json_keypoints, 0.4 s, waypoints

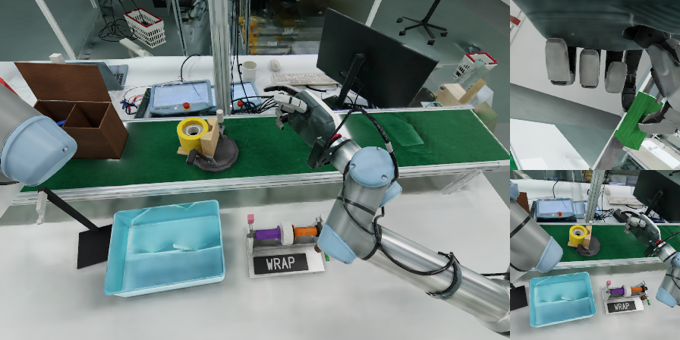R 666 -40 393, 9 89 44, 83 18 -54, 96, tips 39 54 200, 47 166 207, 32 113 125, 3 132 142, -23 143 118. L 582 608 567, 87 -14 -48, 16 99 0, 21, tips -18 102 189, -21 135 196, -19 114 125, -3 124 104, 16 127 84. Camera 154 25 818, 56 -4 -83, 1 -100 6
{"right": {"points": [655.1, -147.7, 339.8, 618.2, -50.9, 423.7, 713.9, -30.1, 361.6], "thumb": [39.3, 53.6, 199.9], "index": [46.5, 166.3, 207.1], "middle": [32.4, 113.4, 124.6], "ring": [2.7, 131.5, 142.4], "little": [-22.7, 143.0, 118.4]}, "left": {"points": [477.7, 624.1, 624.1, 584.9, 627.8, 566.7, 578.5, 587.7, 566.6], "thumb": [-18.1, 101.7, 189.5], "index": [-21.0, 135.0, 195.8], "middle": [-18.6, 114.2, 124.5], "ring": [-2.7, 123.7, 104.2], "little": [16.3, 127.3, 83.8]}}

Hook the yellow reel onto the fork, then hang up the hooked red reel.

{"right": {"middle": [32.4, 113.4, 124.7]}, "left": {"points": [431.4, 621.2, 556.9, 532.0, 621.0, 490.8, 531.5, 601.1, 493.1], "thumb": [-18.5, 100.7, 190.2], "index": [-20.9, 134.6, 195.5]}}
